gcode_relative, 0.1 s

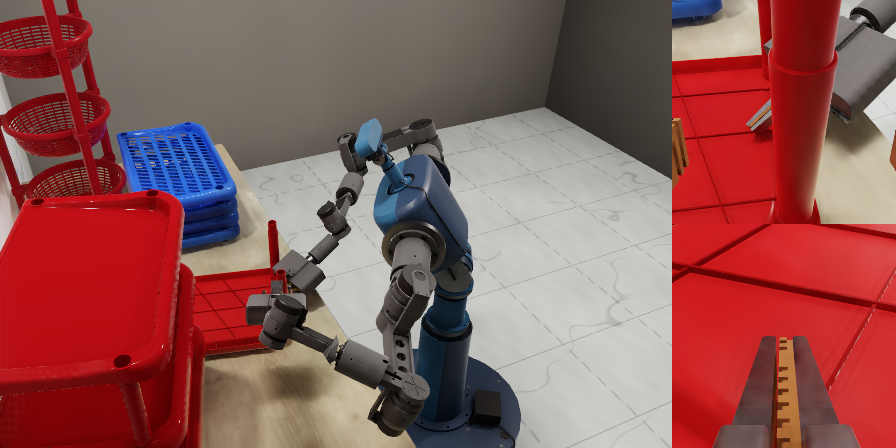R 506 212 44, 56 74 -37, 80 -60 1, 0. L 444 345 184, 21 -90 -37, -97 -23 -1, 64. Base. Camera 81 1516 1232, 15 -81 -56, -98 -18 0

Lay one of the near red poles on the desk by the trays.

T1 G91 G1 X0.0 Y0.0 Z0.0 A0.0 B0.3 C-0.1 S0.4
T2 G91 G1 X2.2 Y-10.4 Z-5.0 A-0.1 B0.3 C-0.3 S54.1
